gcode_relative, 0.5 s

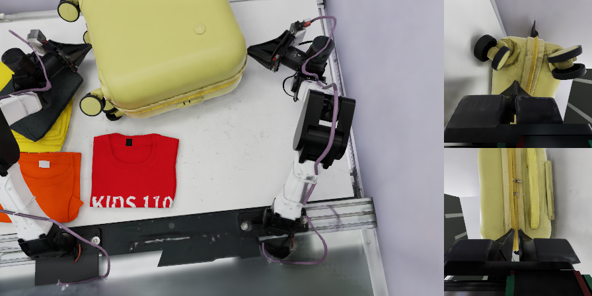R 499 -291 122, 62 78 -7, -5 -4 -100, 8. L 583 209 87, 73 -67 -13, 18 0 98, 0. Camera 66 -159 885, 20 -2 -98, -10 -100 0

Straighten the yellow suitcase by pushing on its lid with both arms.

T1 G91 G1 X0.0 Y0.0 Z0.0 A-0.1 B-0.2 C0.0 S8.0
T2 G91 G1 X0.6 Y-1.8 Z0.5 A0.0 B-0.2 C0.1 S0.0
